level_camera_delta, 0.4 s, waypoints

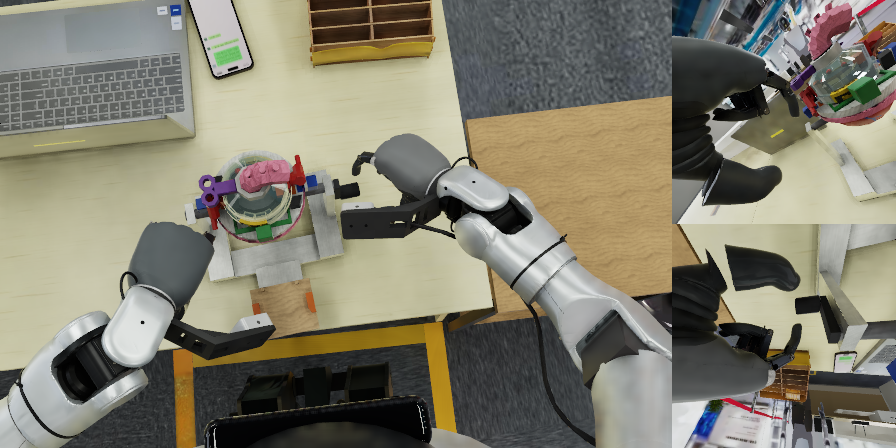R 40 1106 281, -54 84 -4, -21 -9 97, 46, tips 72 84 128, 69 129 145, 46 90 76, 21 106 83, 1 113 79. L -185 996 147, -23 95 22, -31 14 -94, 62, tips 63 -87 117, 60 -153 127, 32 -104 59, 13 -114 66, -8 -116 61. Camera 1233, 0 98 20, 100 0 0

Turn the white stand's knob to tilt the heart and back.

R520470502501500500504t500501499i500499500m500500500 L500500500500500500503t500500500i500501500
